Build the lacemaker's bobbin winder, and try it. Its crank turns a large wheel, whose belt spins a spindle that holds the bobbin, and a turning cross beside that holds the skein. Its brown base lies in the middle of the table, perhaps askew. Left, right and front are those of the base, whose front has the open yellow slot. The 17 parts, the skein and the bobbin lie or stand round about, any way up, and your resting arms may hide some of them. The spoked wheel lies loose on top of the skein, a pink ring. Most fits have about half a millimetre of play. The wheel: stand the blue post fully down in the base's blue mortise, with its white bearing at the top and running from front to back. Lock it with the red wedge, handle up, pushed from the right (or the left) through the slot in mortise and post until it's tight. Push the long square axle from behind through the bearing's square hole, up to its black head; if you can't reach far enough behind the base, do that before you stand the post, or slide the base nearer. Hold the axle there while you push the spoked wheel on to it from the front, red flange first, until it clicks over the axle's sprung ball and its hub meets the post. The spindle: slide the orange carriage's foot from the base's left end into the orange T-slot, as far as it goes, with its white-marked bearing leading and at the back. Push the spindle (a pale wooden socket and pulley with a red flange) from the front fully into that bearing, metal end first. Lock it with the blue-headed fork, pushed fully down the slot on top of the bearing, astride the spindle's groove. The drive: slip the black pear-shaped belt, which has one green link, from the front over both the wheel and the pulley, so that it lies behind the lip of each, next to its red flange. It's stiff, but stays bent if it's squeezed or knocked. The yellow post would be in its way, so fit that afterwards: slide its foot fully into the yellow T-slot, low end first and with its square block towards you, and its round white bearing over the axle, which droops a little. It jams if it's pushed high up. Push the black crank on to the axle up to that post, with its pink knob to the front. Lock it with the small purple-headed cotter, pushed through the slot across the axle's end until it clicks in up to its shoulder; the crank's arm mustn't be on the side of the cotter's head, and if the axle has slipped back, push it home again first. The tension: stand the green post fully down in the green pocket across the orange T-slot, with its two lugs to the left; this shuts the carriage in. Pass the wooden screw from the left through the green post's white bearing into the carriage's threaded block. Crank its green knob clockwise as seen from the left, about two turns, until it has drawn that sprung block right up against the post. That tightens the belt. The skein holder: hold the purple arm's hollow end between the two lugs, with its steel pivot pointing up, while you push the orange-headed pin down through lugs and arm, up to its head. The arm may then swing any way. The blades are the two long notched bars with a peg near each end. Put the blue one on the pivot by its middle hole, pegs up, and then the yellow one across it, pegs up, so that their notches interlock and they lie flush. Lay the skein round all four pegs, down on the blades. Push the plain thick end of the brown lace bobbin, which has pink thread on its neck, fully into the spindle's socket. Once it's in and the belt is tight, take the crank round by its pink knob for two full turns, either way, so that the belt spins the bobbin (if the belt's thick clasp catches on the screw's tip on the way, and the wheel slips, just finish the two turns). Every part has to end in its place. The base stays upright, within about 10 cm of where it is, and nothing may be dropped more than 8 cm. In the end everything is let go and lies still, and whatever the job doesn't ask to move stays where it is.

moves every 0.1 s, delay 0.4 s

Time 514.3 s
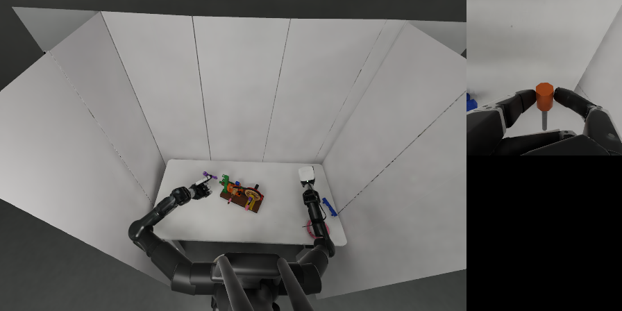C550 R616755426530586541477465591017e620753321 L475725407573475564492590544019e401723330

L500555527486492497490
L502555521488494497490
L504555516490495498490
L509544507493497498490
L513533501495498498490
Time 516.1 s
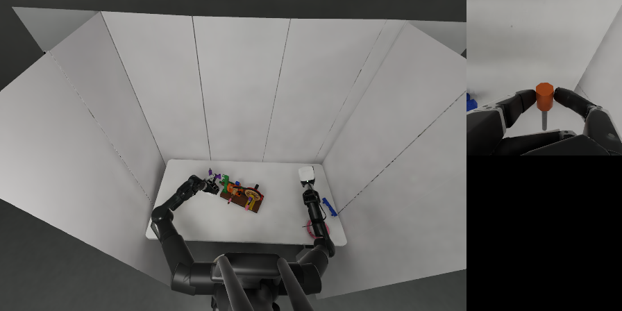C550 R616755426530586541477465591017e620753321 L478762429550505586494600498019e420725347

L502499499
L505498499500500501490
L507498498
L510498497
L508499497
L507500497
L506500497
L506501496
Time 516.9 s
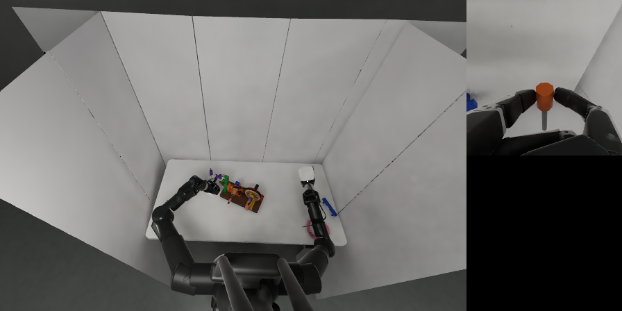C550 R616755426530586541477465591017e620753321 L479762428550505587494600498019e421726347

L506501496
L506501496
L504501498e500495502
L501501499e500495502
hold
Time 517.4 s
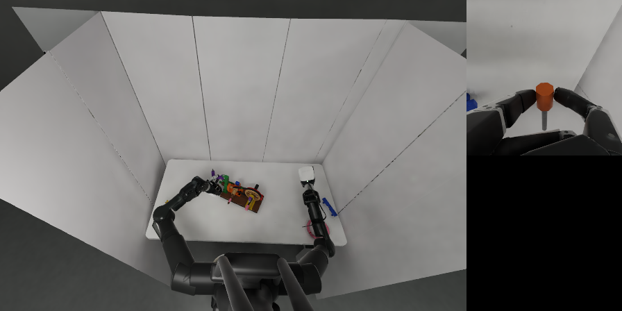C550 R616755426530586541477465591017e620753321 L482762427550504586494600499019e422726348

hold
hold
R493495497499498502490
R487490494498495503490
R475477487498490507490
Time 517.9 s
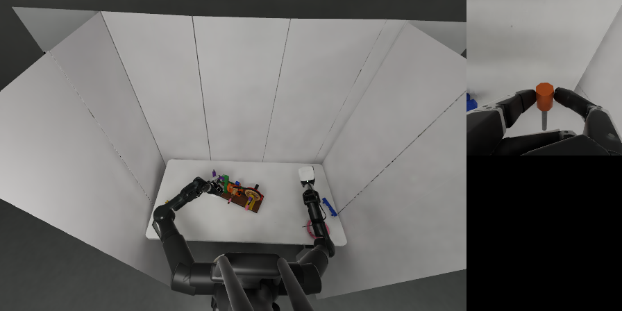C550 R616755426530586541477465591017e620753321 L484763427550504586493600499019e422726348

R466467481497487511490
R461459478497485512490
R458455477497484513490
R457453477497484514490
R457453478498485514490
R459456480498486513490
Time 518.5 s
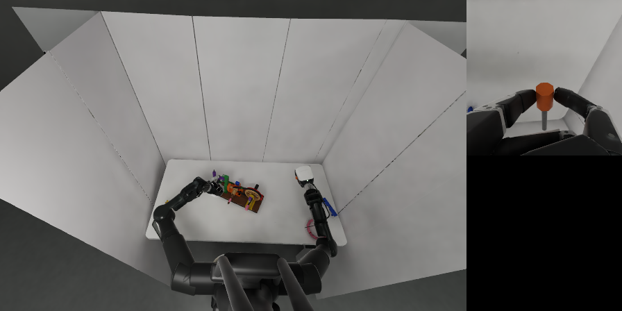C550 R604748420510592538468467589017e622750321 L484763426551504586493600499019e422726348

R460460480497486513490e502482514
R471471487498490510490e504484510
R485481493500494505490
R493491497500497502490
R498497499
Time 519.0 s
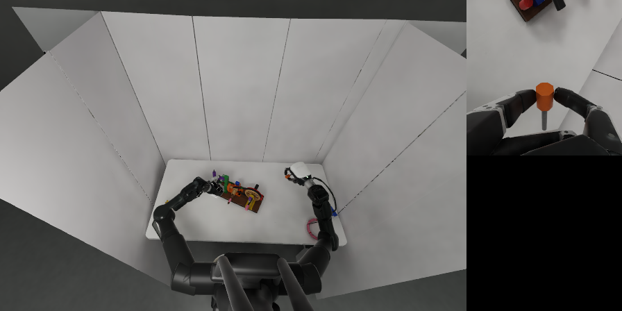C550 R581729409475592529453462580017e623744327 L484763426551504586493600499019e422726348

hold
hold
hold
R493500501497500502490
R487498503495500504490
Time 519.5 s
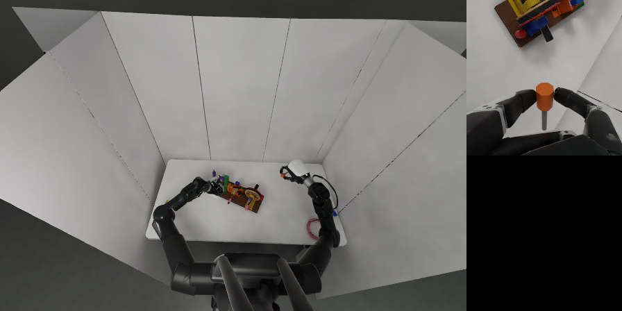C550 R575722406466590527449459576017e623740330 L484763426551504586493600499019e422726348

R469492506491499508490
R454488508487498512490
R440486510485497515490e467485535
R434486511484497517490e461486535
R434490513484498517490
R433493513483498518490
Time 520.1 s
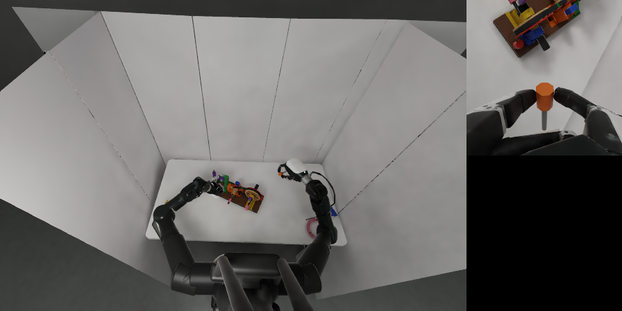C550 R569720408460589519454462580017e619739335 L484763426551504586493600499019e422726348

R429499511482496519490
R423500507481495522490
R426506508481496520490
R427508507481496521490
R430514508482496520490
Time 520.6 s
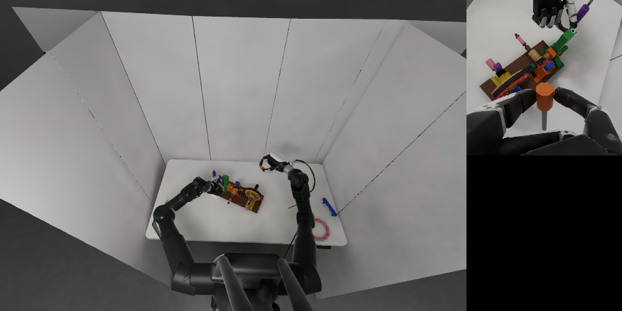C550 R542717416436577497463473589017e595738350 L484763426551504586493600499019e422726348

R432517508482497519490
R439522507483497516490
R445523506485497514490
R462518504489498510490
R475513501493498506490
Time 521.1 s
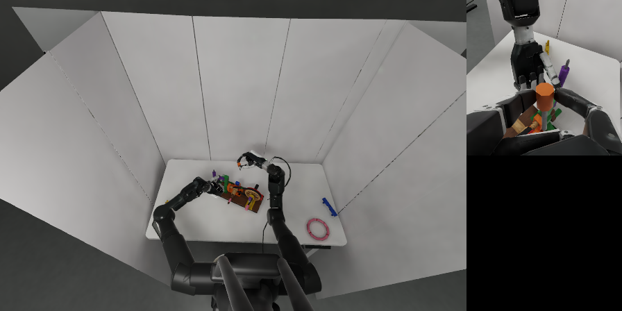C550 R511722423415547476467488594017e560740354 L484763426551504586493600499019e422726348

R487505500497499503490
R494501499
R498499500
hold
hold
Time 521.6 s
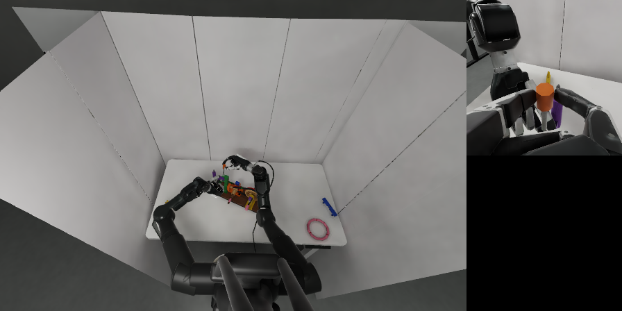C550 R492731426409524466465500594017e548739352 L484763426551504586493600499019e422726348

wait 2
R500502500501500498490
R501505500502500496490
R501508501502500495490
R501506500501500497490
R500506500501500498490
R500508500501500497490
R500509500501500497490
R501506500
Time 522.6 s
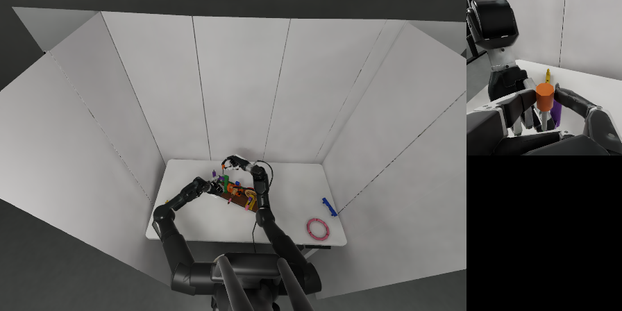C550 R491732426410527467465499594017e547738352 L484763426551504586493600499019e422726348

R501504500
R501504500
R501504500
R501503500
R501502500
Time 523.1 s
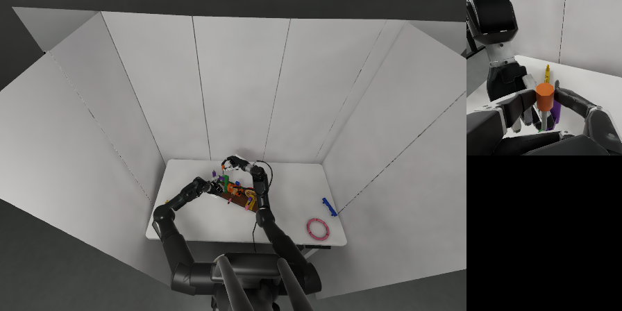C550 R491733426411530467465498594017e547739352 L484763426551504586493600499019e422726348

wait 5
R499502499
R498503498
R498505499
R499505500
R499505500
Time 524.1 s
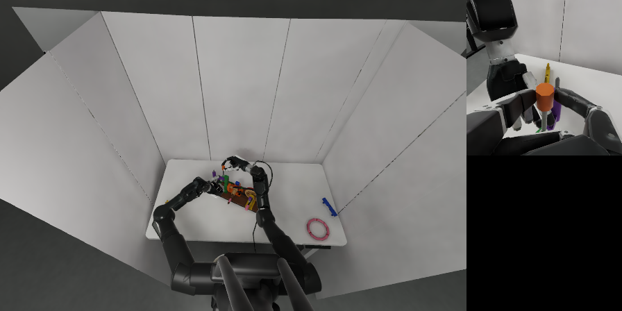C550 R491734426411531467465499594017e548739352 L484763426551504586493600499018e422726348

R498506500
R498507499
R499507499499500499490
R500505500
R500503500
